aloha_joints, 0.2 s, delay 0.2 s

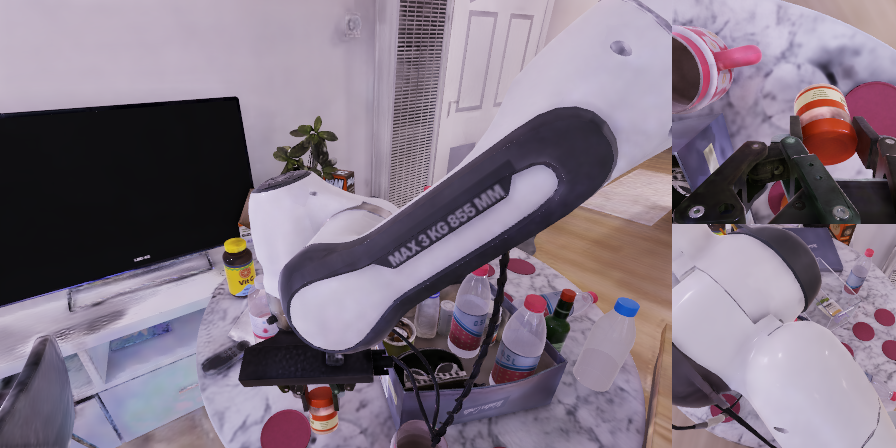R joints 55 43 -21 -91 20 126 73, 522 418 141, -12 -1 -99, 74 66 -10, 42. Camera 280 617 600, 63 -63 -46, -71 -70 -2
[0.956, 0.750, -0.363, -1.592, 0.357, 2.198, 1.283, 0.48]

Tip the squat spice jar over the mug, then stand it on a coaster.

[1.168, 1.097, -0.572, -1.317, 0.084, 2.333, 1.622, 0.02]
